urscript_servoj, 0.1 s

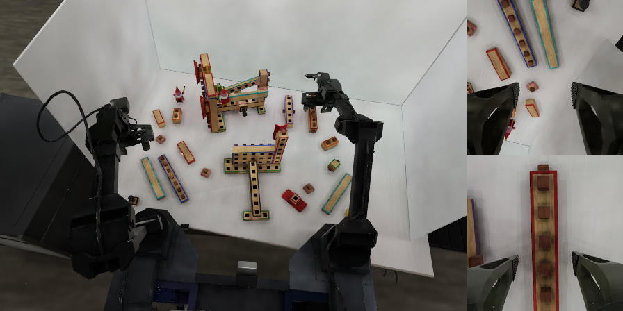R joints 0 52 -31 0 53 3, 605 -271 44, 25 0 -97, -5 -100 -1, 62. L joints 18 -29 41 -1 69 0, 226 360 254, 16 5 -99, -30 95 0, 55. Camera -197 31 996, 50 3 -87, 7 -100 1
servoj([0.0065, 0.9072, -0.5411, 0.0034, 0.9293, 0.0486]) # right
rq_move(23) # right
servoj([0.3134, -0.5091, 0.7084, -0.0204, 1.1996, 0.0032]) # left
rq_move(49) # left

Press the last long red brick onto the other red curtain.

servoj([0.0026, 0.9144, -0.5831, 0.0105, 0.9281, 0.0344]) # right
rq_move(25) # right
rq_move(48) # left
